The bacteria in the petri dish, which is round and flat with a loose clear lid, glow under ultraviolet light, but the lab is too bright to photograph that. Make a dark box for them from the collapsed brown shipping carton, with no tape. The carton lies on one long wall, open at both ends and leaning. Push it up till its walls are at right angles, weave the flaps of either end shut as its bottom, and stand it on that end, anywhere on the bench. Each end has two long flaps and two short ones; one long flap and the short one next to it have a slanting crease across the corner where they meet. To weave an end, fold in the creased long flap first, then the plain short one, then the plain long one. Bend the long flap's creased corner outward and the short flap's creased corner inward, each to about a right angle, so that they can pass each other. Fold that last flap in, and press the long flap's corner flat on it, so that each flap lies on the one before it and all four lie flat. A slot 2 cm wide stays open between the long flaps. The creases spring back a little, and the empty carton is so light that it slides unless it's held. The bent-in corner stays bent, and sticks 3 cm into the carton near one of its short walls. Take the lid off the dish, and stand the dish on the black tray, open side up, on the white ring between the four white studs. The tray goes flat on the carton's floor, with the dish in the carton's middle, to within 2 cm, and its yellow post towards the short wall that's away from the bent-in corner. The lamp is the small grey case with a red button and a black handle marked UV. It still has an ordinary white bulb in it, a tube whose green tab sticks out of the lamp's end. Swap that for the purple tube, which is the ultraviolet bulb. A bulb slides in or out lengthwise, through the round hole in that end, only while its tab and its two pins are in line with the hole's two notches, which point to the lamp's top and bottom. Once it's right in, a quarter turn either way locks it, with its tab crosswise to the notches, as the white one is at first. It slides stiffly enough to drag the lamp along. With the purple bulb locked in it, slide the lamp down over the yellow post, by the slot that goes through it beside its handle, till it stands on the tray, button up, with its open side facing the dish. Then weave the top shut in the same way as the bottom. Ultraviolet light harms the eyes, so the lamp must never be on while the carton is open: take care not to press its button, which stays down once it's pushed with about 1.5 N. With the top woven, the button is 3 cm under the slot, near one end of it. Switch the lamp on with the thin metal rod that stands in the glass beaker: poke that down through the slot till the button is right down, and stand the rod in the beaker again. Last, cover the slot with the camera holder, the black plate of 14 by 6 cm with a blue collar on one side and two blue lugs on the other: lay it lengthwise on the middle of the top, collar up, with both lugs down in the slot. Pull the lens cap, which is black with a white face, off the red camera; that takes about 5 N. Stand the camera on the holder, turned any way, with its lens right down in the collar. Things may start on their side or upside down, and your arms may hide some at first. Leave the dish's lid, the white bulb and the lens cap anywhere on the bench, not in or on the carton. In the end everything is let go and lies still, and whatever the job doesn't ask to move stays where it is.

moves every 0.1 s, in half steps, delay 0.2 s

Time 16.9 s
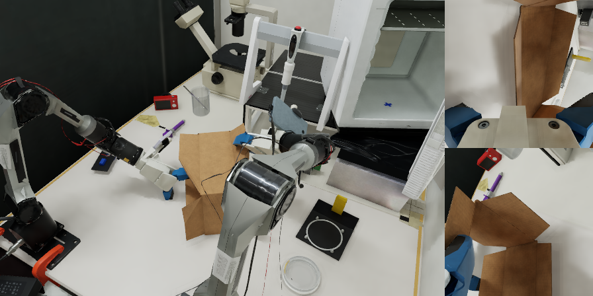C544 R508667427447550568572569506002 L476702410581557483558418503002

R503508469499496491499
R503508469498496493499
R503510469498496493499
R502510473497496492499
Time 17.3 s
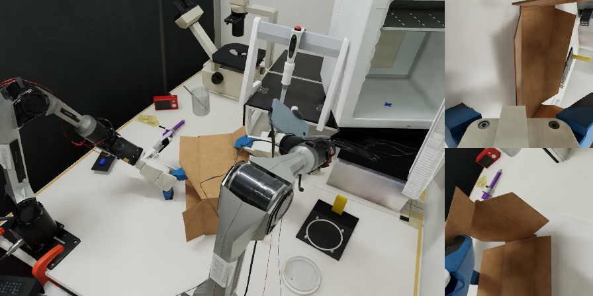C544 R509666424448551568574567506002 L476702410581557483558418503002

R502510477497496492499
R500510483498496495499
R501510485497496497499
R501510487497496497499
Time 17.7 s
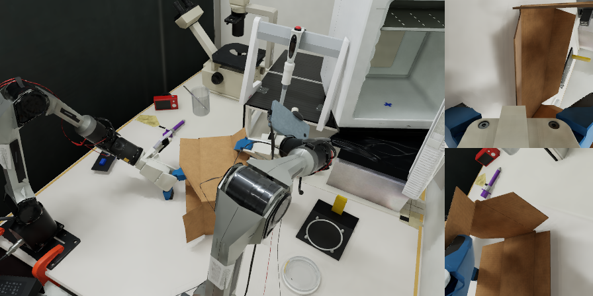C544 R509666422449552568575565506002 L476702410581557483558418503002

R500510489497496497499
R501510487
R500508489
R497508490
R498508493
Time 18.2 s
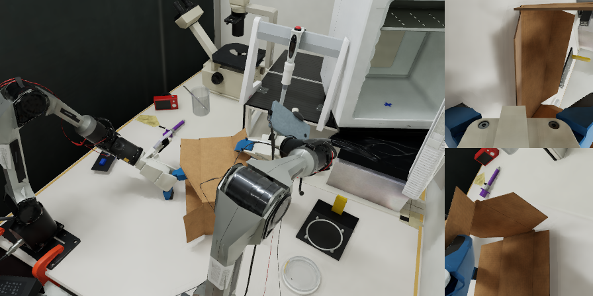C544 R509666421449553568576565506002 L476702410581557483558418503002

R498506495
R498506495
R497506497
R499504497
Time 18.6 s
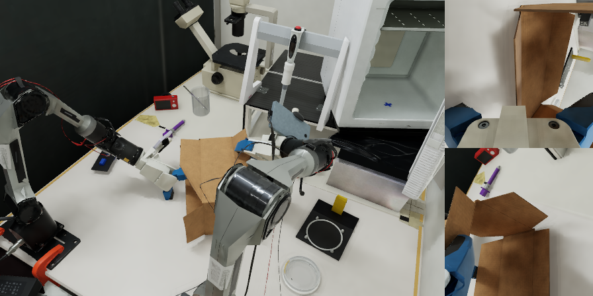C544 R509666421449553568576565507002 L476702410581557484558418503002

R499504497
R498504499
R498504499
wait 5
L500500500500500500518
L500500500500500500518
L501498498502500501512
L500502494504504500500
L498502493504506500500
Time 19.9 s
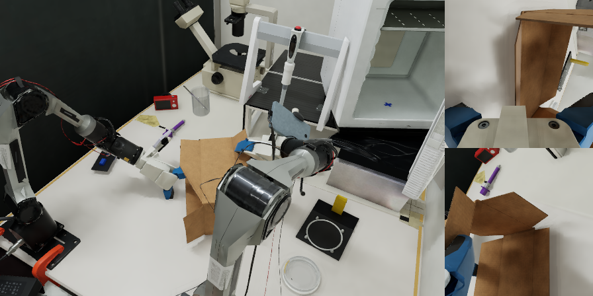C544 R509666420449553568576565507002 L476701412581556485558419506018

L498502493504504500500
L473488492
L447474488
L427462485
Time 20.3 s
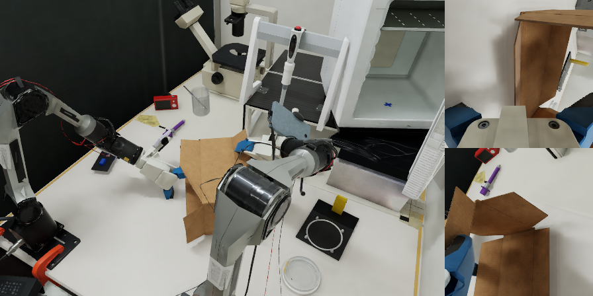C544 R509666420449553568576565507002 L476701412581556485558418505019

L423450483
L439448481497506497500
L467452453510510495500
L488456427526516495500
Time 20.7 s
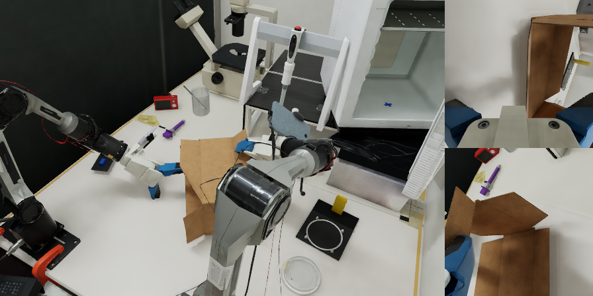C544 R509666420449553568576565507002 L464698413580559488560420504019

L497460413539518494500
L501464419543518493500
L502466423543520493500
L503466426542520492500
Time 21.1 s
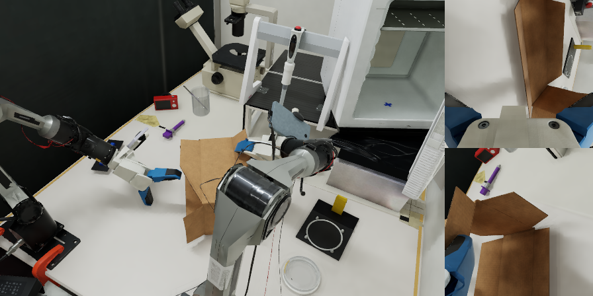C544 R509666420449553568576564507002 L460693403579561492560421487019

L502464423542524491480
L500464421540526490480
L499462418538528489494
L501460415538528489500
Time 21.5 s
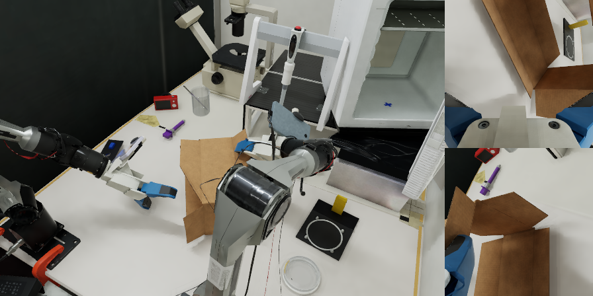C544 R509666420449553568576564507002 L459690392579561498555426461003

L502454413536528490500
L502452413536528490500
L503458437523520492500
L522428453523514490500
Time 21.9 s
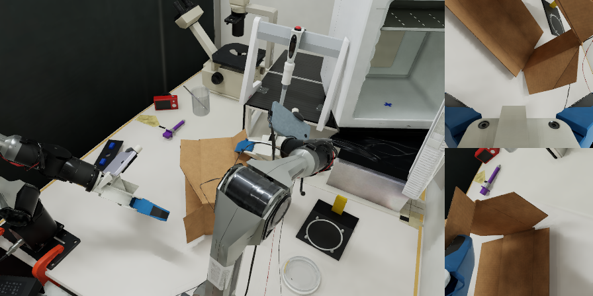C544 R509666420449553568576564507002 L458686379581559499545437436000

L540400458528510487500
L557404451529508496500
L564424450522504504500
L567446444519504512500
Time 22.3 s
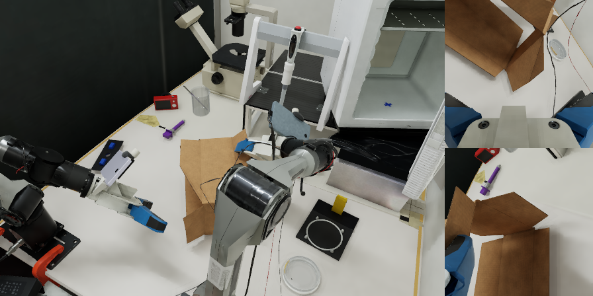C544 R509666420449553568576564507002 L462676372583556502538448424000

L548470454513504509500
L550484453513502516500
L562494451514498520500
L560496450513500522500
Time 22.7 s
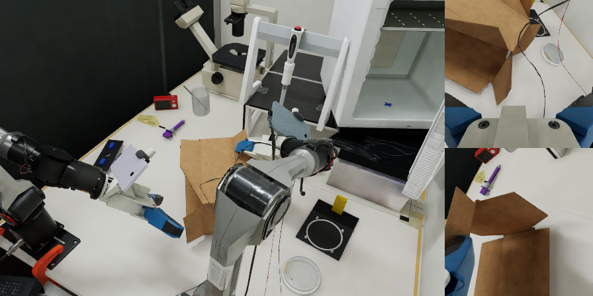C544 R509666420449553568576564507002 L471669367578562510542460418000

L548524471510496523500
L540548492510494525500
L529544498507494520500
L510524513503498510500
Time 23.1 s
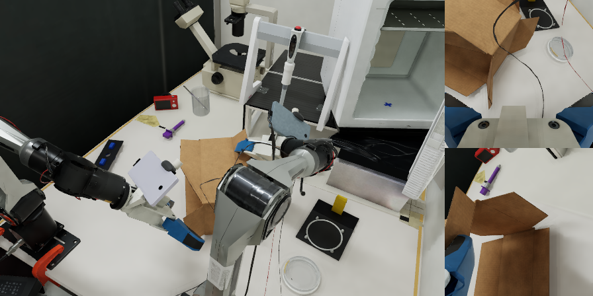C544 R509666420449553568576564507002 L479672362568572518550473418000

L497504525
L482496542500504496500
L470492551498508493500
L479488533497510492500
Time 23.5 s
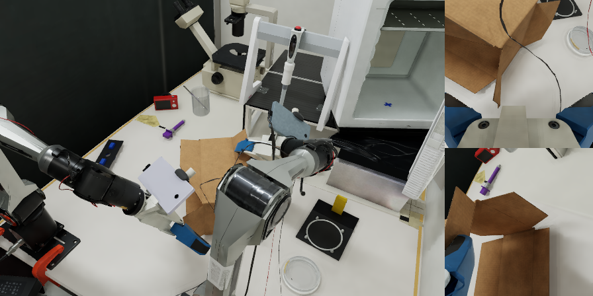C544 R509666420449553568576564507002 L479680367559577523555481419000

L492484538497512490500
L500482545497512490500
L508482552500512489500
L517482551500514489500
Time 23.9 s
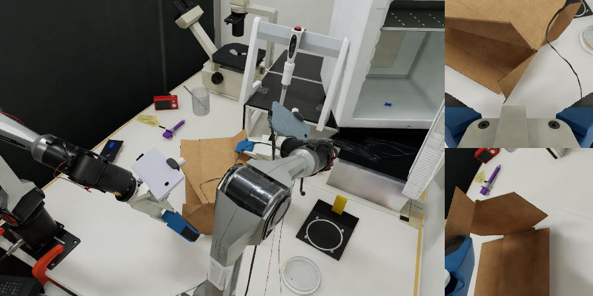C544 R509666420449553568576564507002 L473680376560577521553481418000

L531486542500514489500
L544488536499514487500
L547494522499514487500
L551502513501514487500
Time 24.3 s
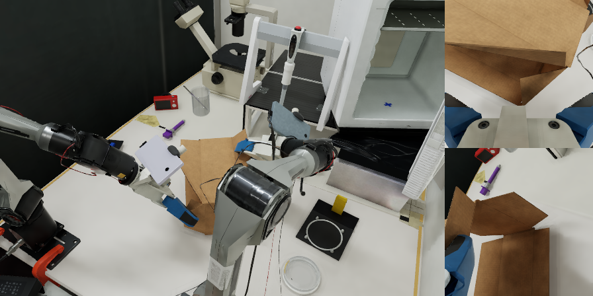C544 R509666420449553568576564507002 L473681386561577519550481415000

L540500501500510489500
L529492492499508491500
L499470491497506490500
L473454492497506490500
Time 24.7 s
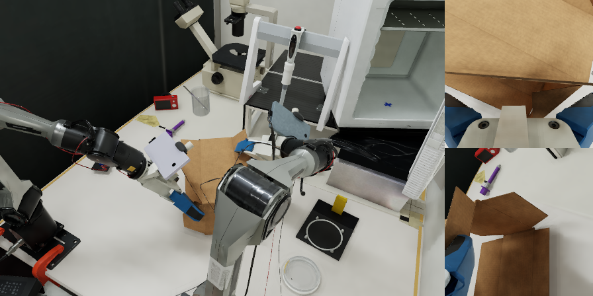C544 R509666420449553568576564507002 L477683391563576517546481414000

L455440495499504491500
L444434502501502492500
L449442498500502494500
L456450492500502494500
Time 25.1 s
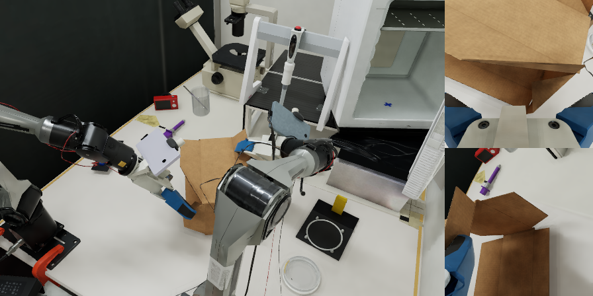C544 R509666420449553568576564507002 L472679390564575515544479413000

L478458485500502494500
L493464480500502494500
L507468475498504493500
L518464475499504491500
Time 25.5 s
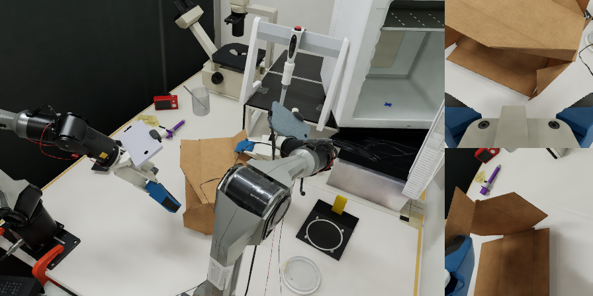C544 R509666420449553568576564507002 L463674390563576515545480413000

L526460476500502489500
L530460473500502489500
L533466476501502487500
L534470479502502488500
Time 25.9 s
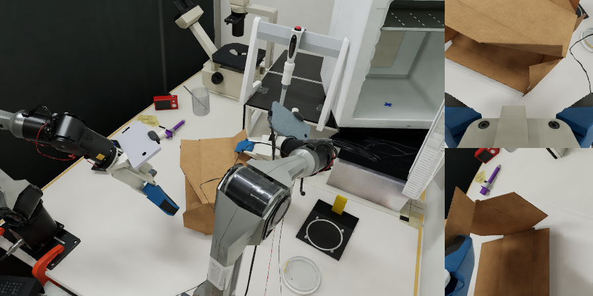C544 R509666420449553568576564507002 L464671387564576514545479413000

L539470483504502484500
L543468484503504480500
L537470488503504480500
L537470488502506484500
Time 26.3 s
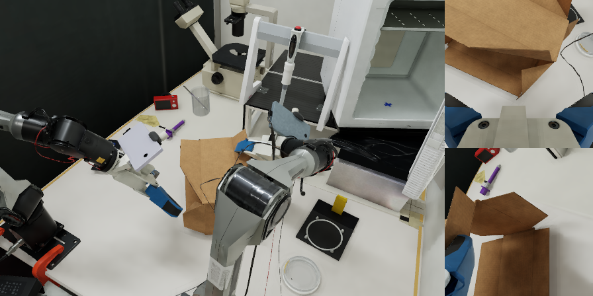C544 R509666420449553568576564507002 L466670385565574516545479414000

L533474491501506487500
L534474494500506489500
L538470495500506489500
L540468496500504489500
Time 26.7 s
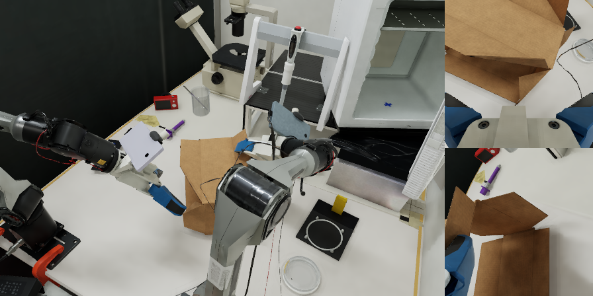C544 R509666420449553568576564507002 L468669385568572517545478413000

L538470495498504489500
L531472493497504490500
L527474491497504490500
L523474490500506489500
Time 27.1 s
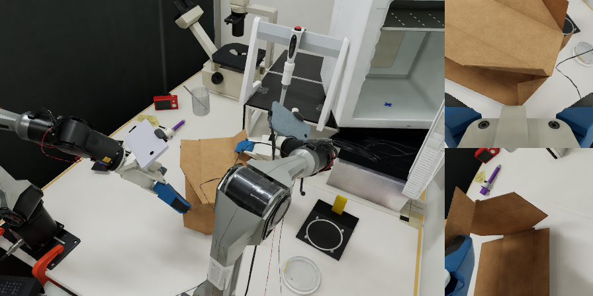C544 R509666420449553568576564507002 L471668386568571517545478413000

L521476491500504489500
L521478491499504491500
L521478491499504491500
L518480492501504492500
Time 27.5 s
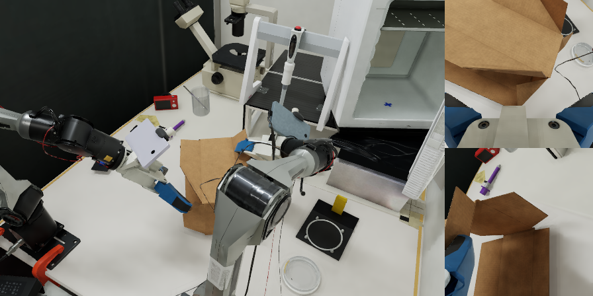C544 R509666420449553568576564507002 L472668386568571516544478413000

L513486494500504494500
L508492497
L503496499
hold
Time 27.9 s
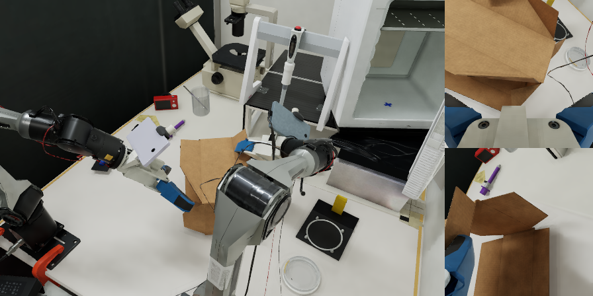C544 R509666420449553568576564507002 L474665385571569515542476412000

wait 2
L515492506496496500500
L530484512490492503500
L535486514488490504500
L531490514488490504500
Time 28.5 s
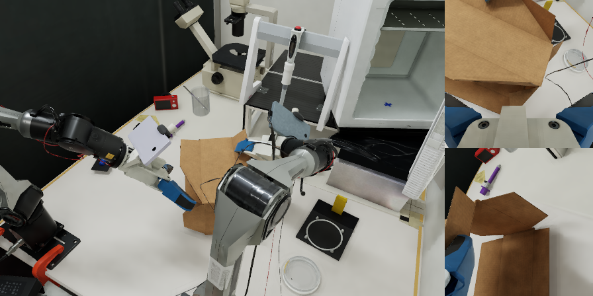C544 R509666420449553568576564507002 L476664385571568515542475413000

L520494510492494503500
L508500507
L469472525499496504500
L437444542498492506500
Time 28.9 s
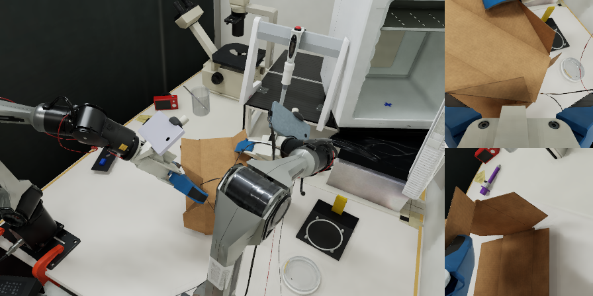C544 R509666420449553568576564507002 L481662386570570513546470416000

L436444565497490507500
L452452576496490505500
L477482581496492505500
L492500581493492506500
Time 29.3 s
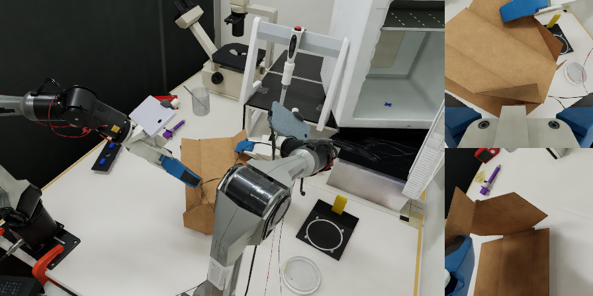C544 R509666420449553568576564507002 L476655394569571516550470419000

L497506557496496505500
L503518555495496507500
L507526559495494509500
L507522548495496507500
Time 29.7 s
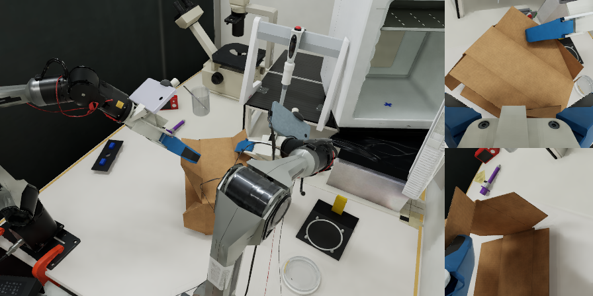C544 R509666420449553568576564507002 L475652407567572517554469422000

L507528550493494506500
L506532552493492508500
L499540536493494506500
L488548515496498505500
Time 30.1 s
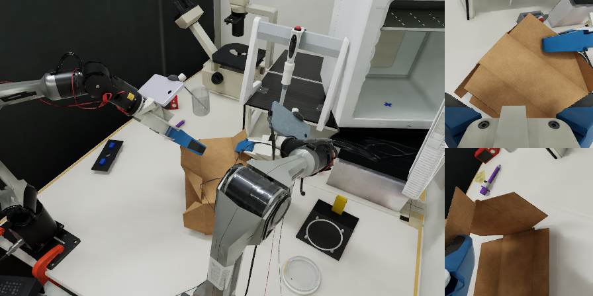C544 R509666420449553568576564507002 L477656417565574518557468424000

L477560500499502504500
L468570494502506505500
L474566496505506504500
L482564497504506506500
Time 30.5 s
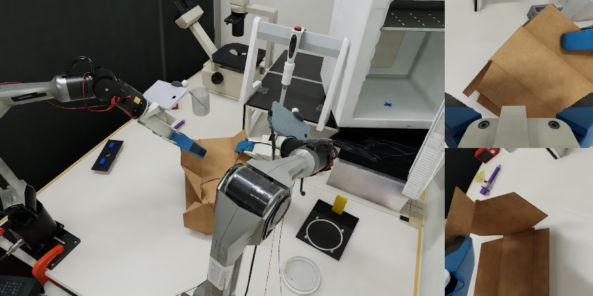C544 R509666420449553568576564507002 L476665420562576518559469426000

L495564496503508508500
L503566497503508510500
L508564495503508510500
L510560495502508511500
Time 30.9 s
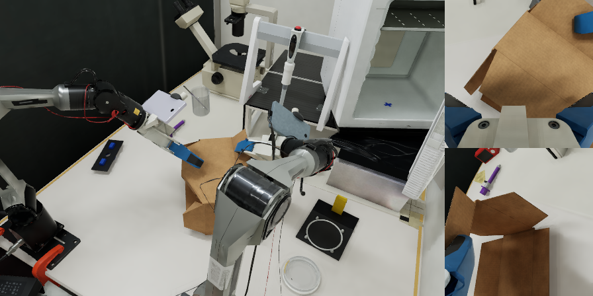C544 R509666420449553568576564507002 L475672421562576518557472422000

L517554496502508511500
L524552494504508512500
L518538492503508510500
L514518492502506505500
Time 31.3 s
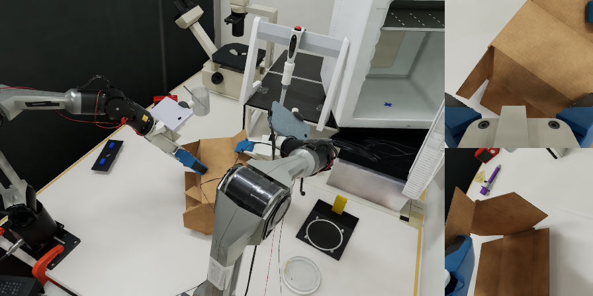C544 R509666420449553568576564507002 L477680421560578517555475420000

L485502501
L457498507
L433500513
L423496515
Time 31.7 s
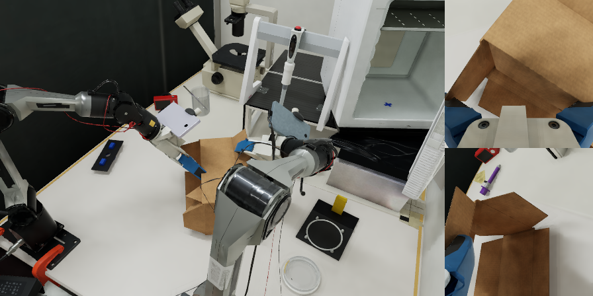C544 R509666420449553568576564507002 L477684421557580516554478419000

L422498524500500500500
L422502530
L431506534499500504500
L440510535
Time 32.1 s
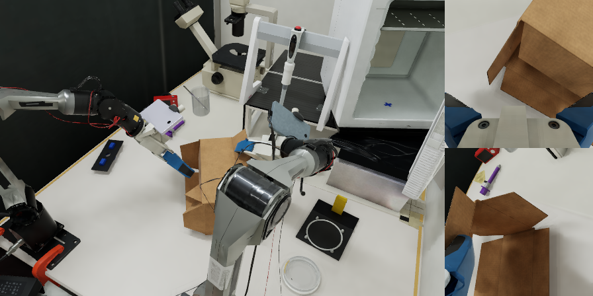C544 R509666420449553568576564507002 L466683426558580517554478419000

L450512534496500505500
L459514534494502504500
L472512534492502505500
L486512537491502507500
